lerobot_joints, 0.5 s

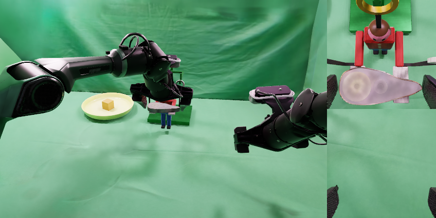R joints 8 70 -32 23 13 -27, 312 -229 128, 67 19 -72, 27 -96 0, 99. L joints -39 124 -112 26 57 -51, 463 16 127, 52 1 -85, -1 -100 -2, 99. Camera -273 -99 511, 87 14 -47, 16 -99 0
{"right_j1.pos": 8.1, "right_j2.pos": 70.1, "right_j3.pos": -32.5, "right_j4.pos": 23.2, "right_j5.pos": 12.6, "right_j6.pos": -27.4, "right_grip.pos": 100, "left_j1.pos": -39.3, "left_j2.pos": 124.1, "left_j3.pos": -111.5, "left_j4.pos": 25.6, "left_j5.pos": 57.3, "left_j6.pos": -50.7, "left_grip.pos": 99}

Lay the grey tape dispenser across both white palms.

{"right_j1.pos": 8.1, "right_j2.pos": 70.1, "right_j3.pos": -32.5, "right_j4.pos": 23.2, "right_j5.pos": 12.6, "right_j6.pos": -27.4, "right_grip.pos": 100, "left_j1.pos": -46.8, "left_j2.pos": 109.9, "left_j3.pos": -96.0, "left_j4.pos": 42.1, "left_j5.pos": 53.6, "left_j6.pos": -66.4, "left_grip.pos": 100}
